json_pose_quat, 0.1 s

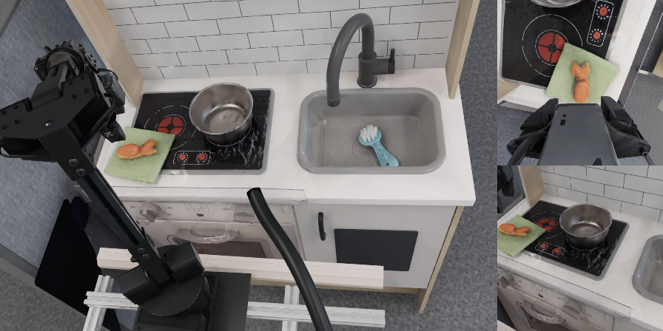R 262 159 170, 2 0 -100, -96 -27 -2, 50. Camera -190 -255 764, 52 24 -82, 15 -97 -18
{"arm": {"position": [0.262, 0.159, 0.170], "rotation": [0.006, -0.798, 0.603, -0.006], "gripper": 0.050}}

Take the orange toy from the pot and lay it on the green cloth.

{"done": true}
